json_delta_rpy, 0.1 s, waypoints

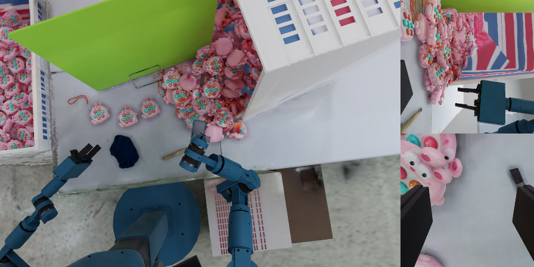R 453 -309 131, 17 5 -98, -96 25 -15, 47. L 451 118 170, 63 -78 1, -1 1 100, 71. Camera 343 -318 1206, 11 -1 -99, -11 -99 0

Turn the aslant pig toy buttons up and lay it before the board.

{"right": {"position": {"x": -16.0, "y": -114.4, "z": -12.2}, "rotation": {"roll": 0.3, "pitch": 0.1, "yaw": -18.1}, "grip": 0.65}, "left": {"position": {"x": 0.0, "y": -0.1, "z": -0.1}, "rotation": {"roll": 0.3, "pitch": -0.3, "yaw": 0.1}, "grip": 1.00}}
